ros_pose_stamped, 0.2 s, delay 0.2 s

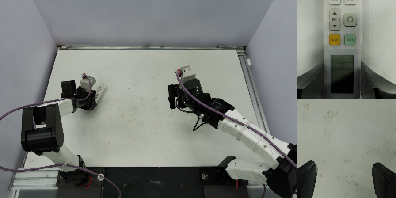R 292 -109 203, 77 31 -56, 33 -94 -5, 60. L 366 309 20, 62 -29 -73, -37 -93 5, 36. Camera -159 13 945, 51 0 -86, -1 -100 -1
right_pose: {position: {x: 0.2922, y: -0.1087, z: 0.2032}, orientation: {x: -0.871, y: -0.137, z: -0.460, w: 0.103}}
right_gripper: {position: 0.0598}
left_pose: {position: {x: 0.3664, y: 0.3093, z: 0.0202}, orientation: {x: 0.916, y: -0.164, z: 0.355, w: 0.093}}
left_gripper: {position: 0.0363}

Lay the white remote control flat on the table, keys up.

right_pose: {position: {x: 0.2900, y: -0.1131, z: 0.1944}, orientation: {x: -0.877, y: -0.151, z: -0.449, w: 0.075}}
left_pose: {position: {x: 0.3710, y: 0.3152, z: 0.0112}, orientation: {x: 0.915, y: -0.163, z: 0.362, w: 0.072}}
left_gripper: {position: 0.0000}
